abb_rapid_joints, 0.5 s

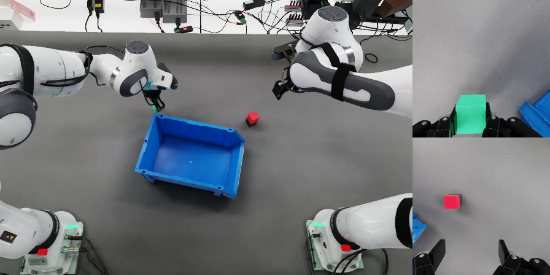R joints 13 -7 10 -130 1 122 -1, 454 -327 252, 0 0 -100, 42 -91 0, 73. L joints -21 28 -13 -113 7 140 17, 506 178 68, -3 -3 -100, -82 -57 4, 37. Camera -58 -3 1037, 39 -3 -92, -1 -100 3
T_ROB_R: MoveAbsJ [12.8,-7.3,9.6,-130.1,0.9,122.1,-1.1], vmax, fine, tool0;
T_ROB_R: g_MoveTo 73.4;
T_ROB_L: MoveAbsJ [-21.0,28.3,-13.0,-112.8,6.8,140.2,17.3], vmax, fine, tool0;
T_ROB_L: g_MoveTo 37.1;

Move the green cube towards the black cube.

T_ROB_R: MoveAbsJ [12.9,-6.4,9.7,-129.3,0.9,122.2,-1.0], vmax, fine, tool0;
T_ROB_R: g_MoveTo 73.6;
T_ROB_L: MoveAbsJ [-32.3,43.8,-12.5,-85.7,11.3,128.6,10.2], vmax, fine, tool0;
T_ROB_L: g_MoveTo 0.0;
